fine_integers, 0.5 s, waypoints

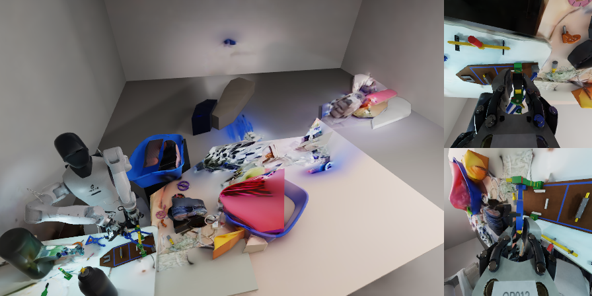R 477 109 254, 44 53 -72, -14 -75 -64, 11. L 369 192 182, 9 2 -100, 17 98 4, 21. Camera 1532 217 1658, -66 42 -62, 53 85 0
47746,10880,25353,-24108,3735,-4980,1070,36886,19227,18151,2611,30416,452,2068

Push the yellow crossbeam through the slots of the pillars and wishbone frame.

47746,10876,25345,-24099,3749,-4966,0,37929,19025,18158,2600,30432,460,0
